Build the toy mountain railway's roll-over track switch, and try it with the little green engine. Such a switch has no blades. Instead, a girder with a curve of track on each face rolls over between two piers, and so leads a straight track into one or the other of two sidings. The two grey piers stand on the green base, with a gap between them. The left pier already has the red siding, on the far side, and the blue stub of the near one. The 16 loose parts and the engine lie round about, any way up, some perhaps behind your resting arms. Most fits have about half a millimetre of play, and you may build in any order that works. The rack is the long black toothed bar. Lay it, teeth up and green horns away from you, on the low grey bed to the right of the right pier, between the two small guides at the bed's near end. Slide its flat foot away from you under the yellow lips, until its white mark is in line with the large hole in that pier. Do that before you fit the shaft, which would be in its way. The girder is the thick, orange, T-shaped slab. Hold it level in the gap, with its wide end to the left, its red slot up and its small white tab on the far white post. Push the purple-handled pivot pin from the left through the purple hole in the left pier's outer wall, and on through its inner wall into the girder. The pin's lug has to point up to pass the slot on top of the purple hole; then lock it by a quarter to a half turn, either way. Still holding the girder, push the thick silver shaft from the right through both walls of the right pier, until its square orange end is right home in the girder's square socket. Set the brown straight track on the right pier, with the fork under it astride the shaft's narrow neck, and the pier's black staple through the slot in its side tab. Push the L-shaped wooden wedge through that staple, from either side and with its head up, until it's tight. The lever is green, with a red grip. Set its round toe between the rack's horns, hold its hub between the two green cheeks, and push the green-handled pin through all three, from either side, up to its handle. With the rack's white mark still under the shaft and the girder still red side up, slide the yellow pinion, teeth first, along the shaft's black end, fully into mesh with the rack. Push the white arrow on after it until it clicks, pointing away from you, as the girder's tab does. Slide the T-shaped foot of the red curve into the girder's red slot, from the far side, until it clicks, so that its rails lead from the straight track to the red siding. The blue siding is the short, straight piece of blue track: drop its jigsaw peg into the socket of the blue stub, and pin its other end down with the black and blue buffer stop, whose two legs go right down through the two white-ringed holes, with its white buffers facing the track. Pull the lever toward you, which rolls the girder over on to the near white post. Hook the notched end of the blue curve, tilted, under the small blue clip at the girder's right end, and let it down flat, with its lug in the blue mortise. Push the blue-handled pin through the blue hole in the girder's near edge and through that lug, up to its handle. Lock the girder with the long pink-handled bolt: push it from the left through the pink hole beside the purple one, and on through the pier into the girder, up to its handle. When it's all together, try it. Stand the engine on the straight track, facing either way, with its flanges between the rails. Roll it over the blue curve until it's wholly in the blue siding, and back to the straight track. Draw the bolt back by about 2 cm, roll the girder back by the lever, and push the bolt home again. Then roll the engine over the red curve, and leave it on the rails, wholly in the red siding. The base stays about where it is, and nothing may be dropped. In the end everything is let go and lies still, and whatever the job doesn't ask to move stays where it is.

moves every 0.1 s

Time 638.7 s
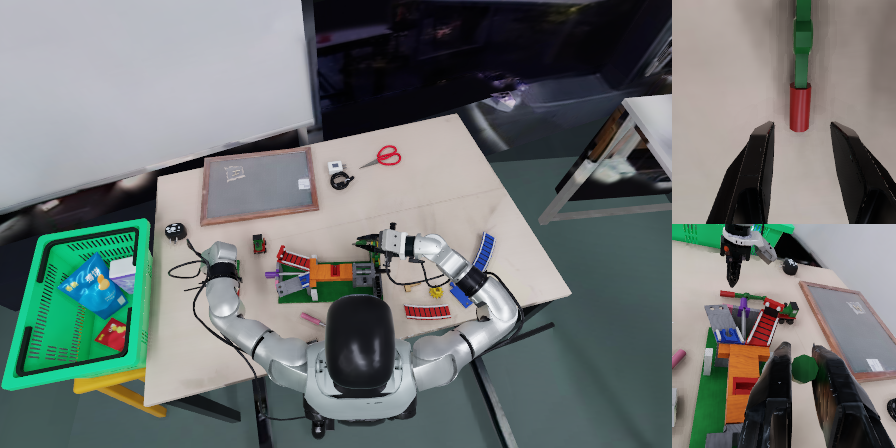C559 R507714361407528525514465593013e581707316 L422763352503600504600497506031e436707319

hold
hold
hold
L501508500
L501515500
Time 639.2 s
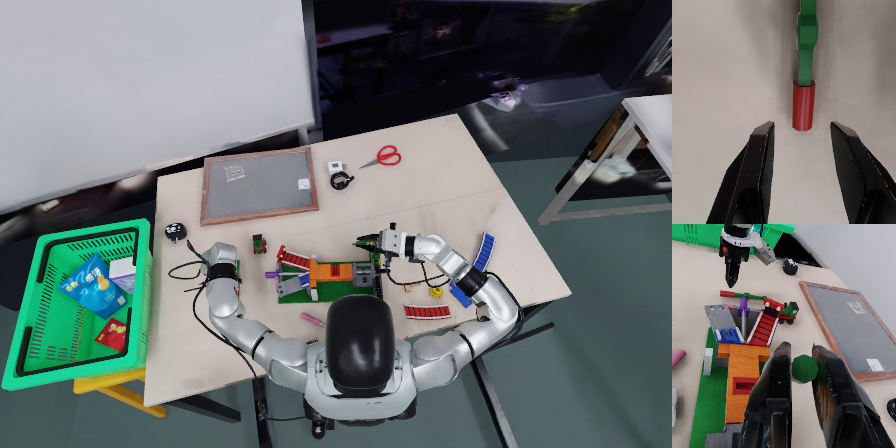C559 R507714361407528524514465593013e581707316 L421765351502600503600498506031e436708319

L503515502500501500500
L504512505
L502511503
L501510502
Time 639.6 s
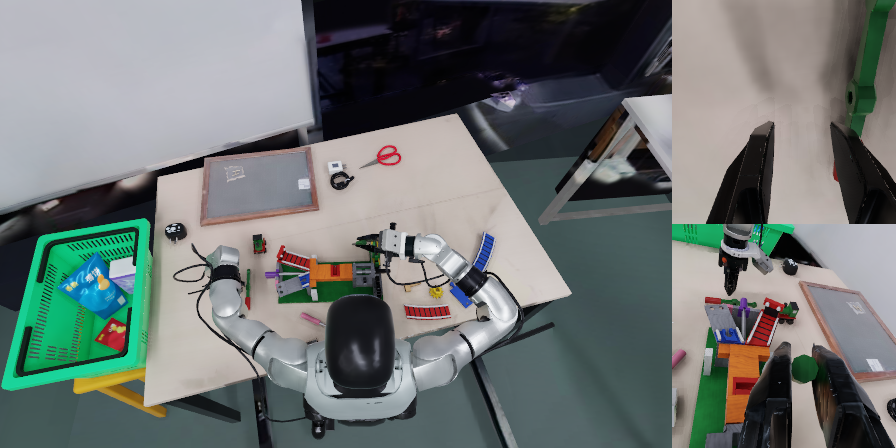C559 R507714361407528524514465593013e581707316 L422770351502600502600498505031e437710319

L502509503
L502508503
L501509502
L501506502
